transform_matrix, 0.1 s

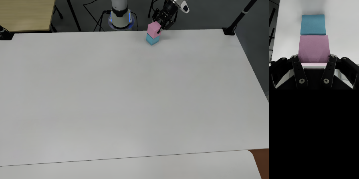R 301 242 100, 43 -57 -70, 79 61 0, 58. Camera 1020 117 753, -42 2 -91, -3 100 3
matrix: -0.428 0.793 0.433 0.301 0.555 0.609 -0.566 0.242 -0.713 -0.002 -0.701 0.100; gripper: 0.058

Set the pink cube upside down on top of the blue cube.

matrix: -0.432 0.791 0.434 0.300 0.557 0.612 -0.561 0.242 -0.709 -0.001 -0.705 0.089; gripper: 0.018
